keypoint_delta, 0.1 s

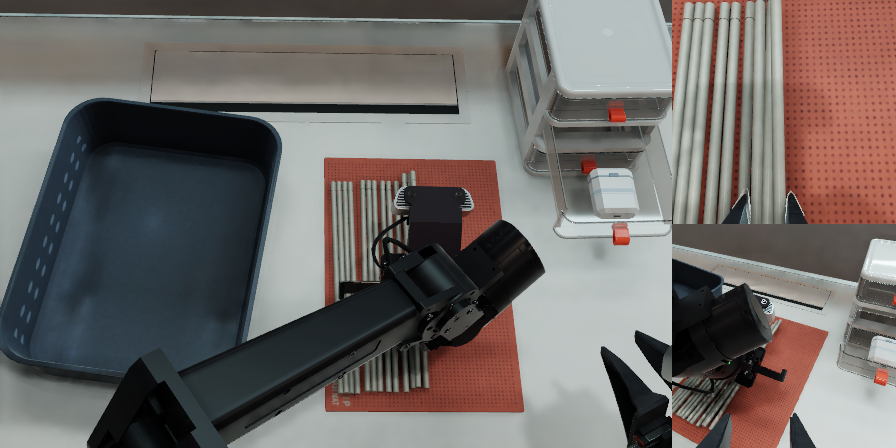R 259 642 248, -41 33 85, 90 1 44, 27. L 123 842 413, -4 80 60, 100 2 3, 17. Camera 861, 4 87 49, 100 -5 0

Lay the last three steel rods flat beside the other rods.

R500500500496500498504500502 L501500499511502501484500500
